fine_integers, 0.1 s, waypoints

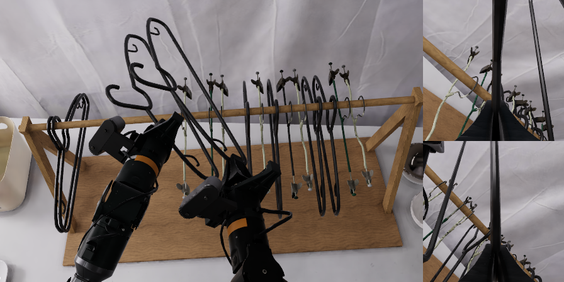R 375 43 455, 96 20 -19, 27 -64 71, 4. L 453 183 447, 92 -4 -40, 29 -62 73, 3. Camera 10 -1 1075, 55 12 -83, 10 -99 -8
37543,4294,45540,18935,10539,17001,379,45322,18309,44653,20616,9551,13191,279

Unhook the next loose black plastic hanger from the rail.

38278,6595,44136,18819,10530,17245,0,45274,18301,44742,20648,9432,13170,0
